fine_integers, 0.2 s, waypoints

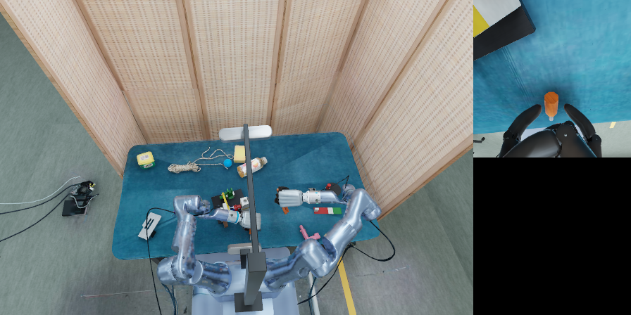R 362 -200 196, 31 8 -95, -24 97 1, 11, tips -28 101 105, -49 110 130, -52 87 95, -55 85 65, -70 83 53. L 261 -50 20, -36 6 -93, -16 -99 0, 29, tips 21 100 116, 44 119 138, 38 76 82, 48 74 63, 62 70 51. Camera -181 36 1406, 54 -2 -84, -6 -100 -1
36215,-20013,19592,-3440,27987,674,1081,-2755,10072,10499,-4934,10981,12952,-5242,8681,9493,-5506,8459,6478,-7042,8275,5310,26072,-4977,2009,-30497,2530,5694,2895,2114,9960,11574,4432,11908,13796,3823,7580,8241,4826,7447,6322,6244,7026,5124

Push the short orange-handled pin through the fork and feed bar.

36199,-20009,19585,-3437,27985,683,0,-2763,10070,10510,-4929,10958,12941,-5242,8680,9492,-5506,8459,6478,-7042,8275,5310,25817,-4831,1320,-30501,2506,5723,3546,2114,9960,11574,4430,11882,13788,3822,7580,8240,4826,7447,6322,6234,7027,5108
